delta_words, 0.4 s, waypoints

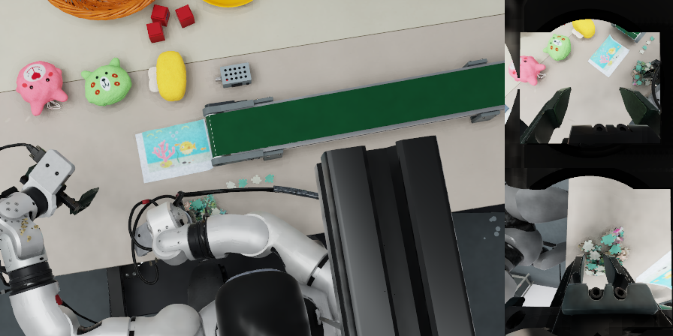R -116 1219 75, 22 98 2, -37 7 92, 28. L -306 1085 157, 41 77 49, 77 -1 -64, 76. Camera 1240, 0 99 16, 100 0 0

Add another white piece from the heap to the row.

R down 2 away 1 tipaway 1 close 4 L right 0 tipaway 0 close 1
